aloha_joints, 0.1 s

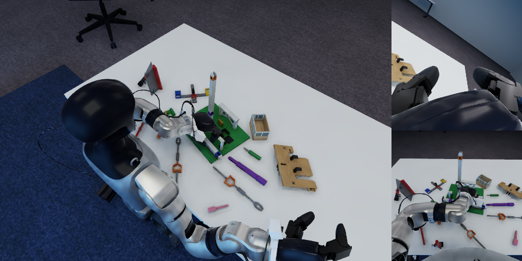R joints 3 -39 -69 -23 -3 41 4, 182 -468 261, 100 -4 -6, 0 -82 57, 47, tips -15 56 130, -16 112 128, -49 43 59. L joints -59 15 -75 -12 8 73 1, 293 -57 31, -3 -26 -96, 87 -48 10, 17, tips 6 70 125, 7 94 132, 46 40 57. Camera -106 -358 794, 43 39 -81, 67 -74 0
[-1.033, 0.261, -1.314, -0.212, 0.136, 1.280, 0.010, 0.17, 0.006, 0.070, 0.125, 0.007, 0.094, 0.132, 0.046, 0.040, 0.057, 0.047, -0.686, -1.210, -0.395, -0.050, 0.717, 0.072, 0.49, -0.015, 0.056, 0.130, -0.016, 0.112, 0.128, -0.049, 0.043, 0.059]

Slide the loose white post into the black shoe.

[-1.060, 0.268, -1.303, -0.239, 0.131, 1.312, -0.017, 0.00, 0.006, 0.070, 0.125, 0.007, 0.094, 0.132, 0.046, 0.040, 0.057, 0.047, -0.686, -1.210, -0.395, -0.050, 0.717, 0.072, 0.46, -0.015, 0.055, 0.130, -0.017, 0.112, 0.128, -0.049, 0.043, 0.059]
